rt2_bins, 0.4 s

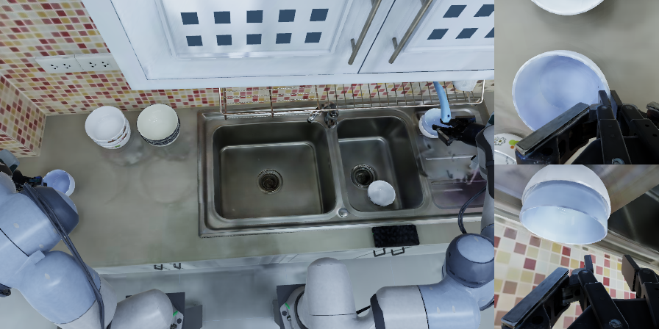R 582 -783 116, 65 36 -67, -55 83 -10, 37. L 450 630 89, 15 -22 -96, 2 98 -22, 7. Camera 58 -53 1210, 35 -2 -93, -6 -100 0

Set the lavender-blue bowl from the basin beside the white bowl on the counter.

0 133 131 113 128 130 127 149 129 128 118 133 139 126 254
